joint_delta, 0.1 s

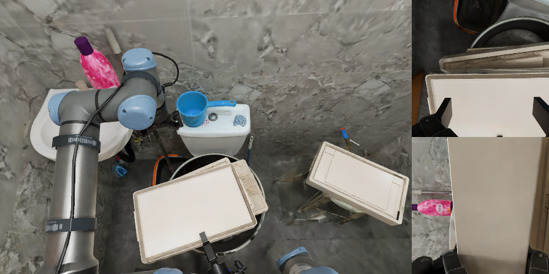R joints 31 -106 -142 -119 3 276, 215 110 723, 88 48 0, 0 0 -100, 58. L joints -81 -94 -75 -108 91 -11, 496 256 993, -13 -1 -99, 34 -94 -4, 88. Camera 146 58 1649, 48 7 -87, 7 -100 -4

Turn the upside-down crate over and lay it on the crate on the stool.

R494560507437495498460
